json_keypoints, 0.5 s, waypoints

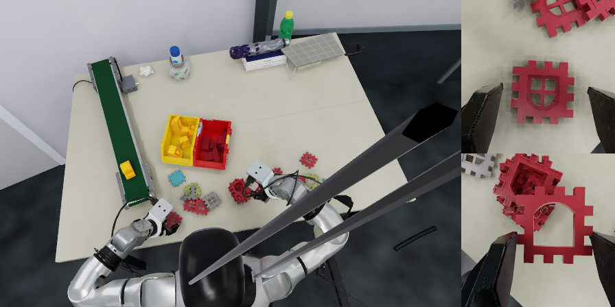R 280 -138 113, 36 42 -83, 74 -67 -2, 52. L 224 146 34, 40 -40 -82, -69 -72 2, 62. Camera -29 -40 1004, 44 -3 -90, -9 -100 -1
{"right": {"points": [236.7, -187.6, 213.0, 253.3, -113.4, 113.5, 306.5, -161.7, 112.3]}, "left": {"points": [175.5, 194.1, 132.0, 195.6, 115.9, 34.3, 252.1, 175.2, 32.8]}}

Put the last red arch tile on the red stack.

{"right": {"points": [240.9, -166.9, 208.5, 266.4, -99.8, 109.3, 302.4, -132.5, 108.4]}, "left": {"points": [175.9, 194.4, 123.0, 195.7, 116.4, 24.9, 252.6, 176.2, 23.6]}}
